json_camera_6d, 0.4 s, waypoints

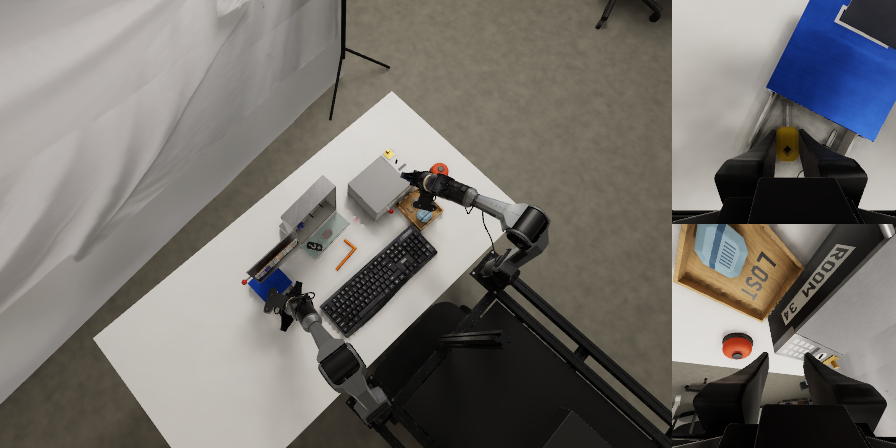R 281 -153 1395, -12 -21 97, -96 -22 -17, 40. L -167 279 1394, -29 18 94, 31 -91 27, 25. Camera 1434, -1 -28 -96
{"right": {"position": [0.281, -0.153, 1.395], "rotation": [-0.252, 0.952, 0.175, -0.960, -0.224, -0.169], "gripper": 0.040}, "left": {"position": [-0.167, 0.279, 1.394], "rotation": [-0.907, -0.365, -0.211, 0.305, -0.913, 0.269], "gripper": 0.025}}

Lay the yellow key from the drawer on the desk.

{"right": {"position": [0.281, -0.152, 1.396], "rotation": [-0.254, 0.952, 0.170, -0.960, -0.227, -0.167], "gripper": 0.041}, "left": {"position": [-0.144, 0.275, 1.356], "rotation": [-0.910, -0.360, -0.205, 0.302, -0.916, 0.265], "gripper": 0.014}}
